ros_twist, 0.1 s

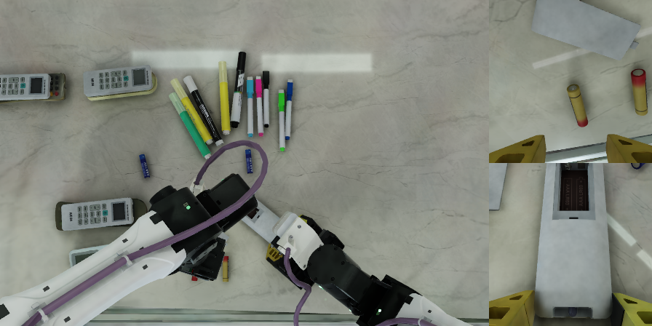R 186 -58 14, 48 57 -67, 77 -64 0, 44. L 151 93 59, -17 6 -98, -30 -95 -1, 35. Camera 151 -1 847, 20 1 -98, 0 -100 -1

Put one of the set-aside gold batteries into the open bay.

right_twist: {linear: {x: 0.000, y: 0.000, z: 0.000}, angular: {x: 0.00, y: 0.00, z: 0.00}}
right_gripper: {position: 0.034}
left_twist: {linear: {x: -0.018, y: 0.010, z: -0.037}, angular: {x: 0.04, y: 0.04, z: 0.01}}
left_gripper: {position: 0.034}
